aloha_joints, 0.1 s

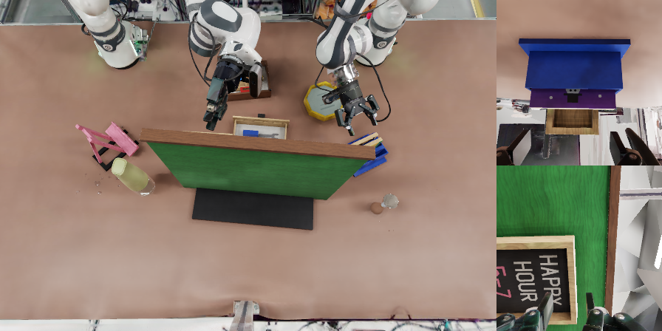R joints -51 -66 94 -117 -43 144 26, 509 -81 370, 95 -31 -1, 1 0 100, 38. L joints -75 6 32 -161 105 122 13, 415 417 119, 82 39 -41, -43 90 0, 85. Camera 870 30 1042, -34 -1 -94, 0 100 -2
[-1.306, 0.100, 0.554, -2.813, 1.829, 2.128, 0.218, 0.99, -0.890, -1.145, 1.639, -2.045, -0.743, 2.515, 0.452, 0.45]

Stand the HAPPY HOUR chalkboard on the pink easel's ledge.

[-1.306, 0.100, 0.554, -2.813, 1.829, 2.128, 0.218, 1.00, -0.931, -1.163, 1.641, -2.020, -0.755, 2.547, 0.464, 0.45]
